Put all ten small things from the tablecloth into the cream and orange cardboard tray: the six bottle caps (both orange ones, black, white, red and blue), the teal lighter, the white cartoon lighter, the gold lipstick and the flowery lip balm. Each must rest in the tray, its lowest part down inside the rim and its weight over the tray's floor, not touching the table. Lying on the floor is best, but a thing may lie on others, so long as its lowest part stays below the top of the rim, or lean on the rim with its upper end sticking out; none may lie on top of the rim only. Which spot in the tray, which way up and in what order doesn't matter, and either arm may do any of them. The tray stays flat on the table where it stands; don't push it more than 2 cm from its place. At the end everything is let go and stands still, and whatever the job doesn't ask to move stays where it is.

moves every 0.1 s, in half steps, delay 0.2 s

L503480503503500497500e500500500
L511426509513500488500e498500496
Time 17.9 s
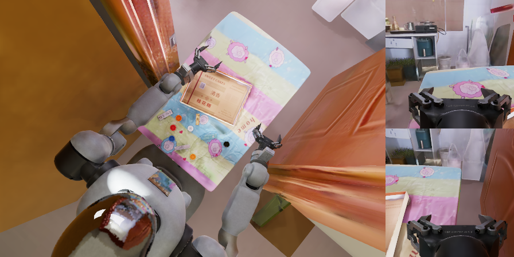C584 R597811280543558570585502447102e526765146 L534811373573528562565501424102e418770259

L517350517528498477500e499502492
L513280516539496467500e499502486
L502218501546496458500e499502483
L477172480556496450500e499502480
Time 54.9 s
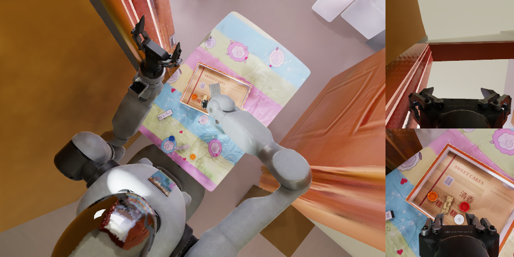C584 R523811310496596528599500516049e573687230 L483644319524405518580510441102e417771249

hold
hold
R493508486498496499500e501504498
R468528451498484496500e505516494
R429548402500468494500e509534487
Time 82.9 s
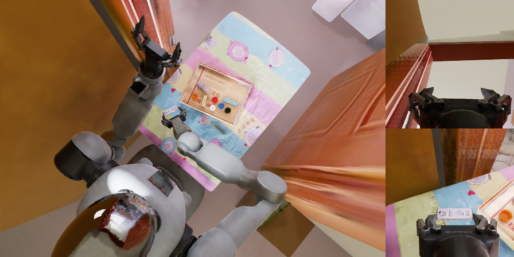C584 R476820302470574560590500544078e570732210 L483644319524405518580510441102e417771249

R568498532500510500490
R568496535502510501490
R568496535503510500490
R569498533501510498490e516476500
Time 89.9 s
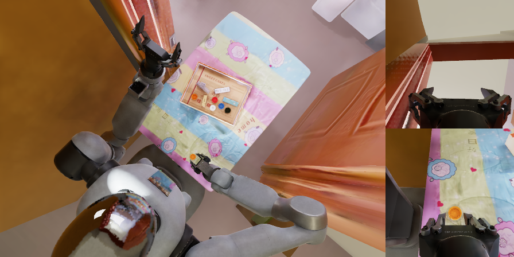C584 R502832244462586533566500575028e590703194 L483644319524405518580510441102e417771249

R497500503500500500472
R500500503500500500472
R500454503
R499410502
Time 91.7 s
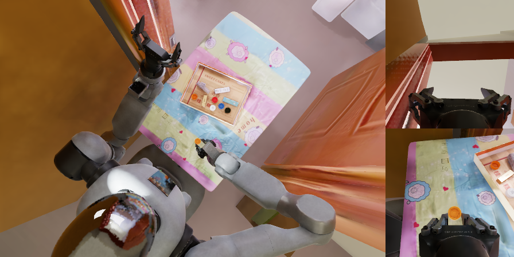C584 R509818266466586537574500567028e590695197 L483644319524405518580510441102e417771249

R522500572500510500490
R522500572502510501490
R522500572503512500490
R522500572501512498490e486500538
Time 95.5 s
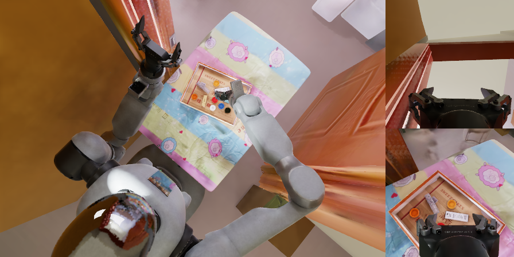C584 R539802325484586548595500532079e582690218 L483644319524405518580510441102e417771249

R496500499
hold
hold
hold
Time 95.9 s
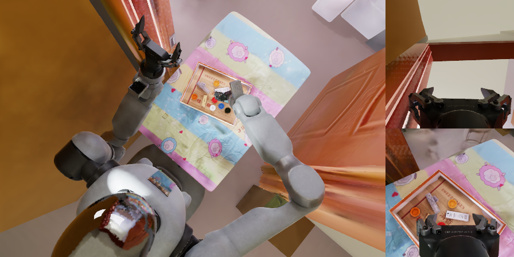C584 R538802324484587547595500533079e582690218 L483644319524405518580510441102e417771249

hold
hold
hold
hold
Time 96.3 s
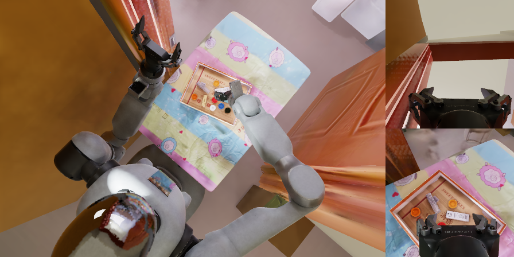C584 R538802324484586548595500533079e582690218 L483644319524405518580510441102e417771249

hold
hold
hold
hold
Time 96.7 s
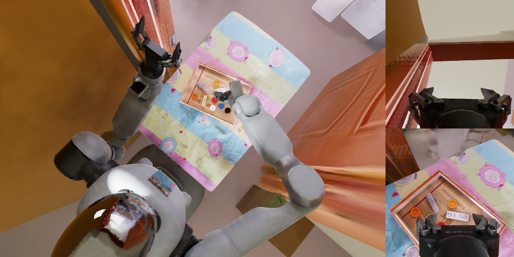C584 R538802324484586548595499533079e582690218 L483644319524405518580510441102e417771249

hold
hold
hold
hold
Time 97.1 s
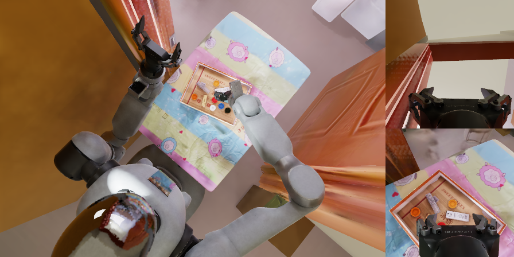C584 R538802324484587548595500533079e582690218 L483644319524405518580510441102e417771249

done
